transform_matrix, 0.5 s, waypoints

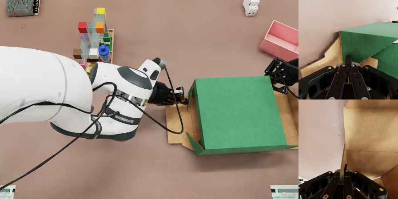R 408 -404 76, 4 64 -77, -100 -4 -8, 4. L 346 -139 58, 4 -78 -62, -2 -62 78, 0. Camera 20 -6 834, 40 -1 -92, -1 -100 1
right matrix: 0.084 -0.996 0.039 0.408 -0.768 -0.040 0.640 -0.404 -0.635 -0.083 -0.768 0.076; gripper: 0.004
left matrix: 0.999 -0.023 0.043 0.346 0.019 -0.623 -0.782 -0.139 0.045 0.782 -0.622 0.058; gripper: 0.000

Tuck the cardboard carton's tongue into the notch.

right matrix: 0.085 -0.996 0.040 0.409 -0.768 -0.040 0.640 -0.404 -0.635 -0.085 -0.768 0.077; gripper: 0.000
left matrix: 0.999 -0.014 0.049 0.349 0.029 -0.629 -0.777 -0.160 0.042 0.778 -0.627 0.047
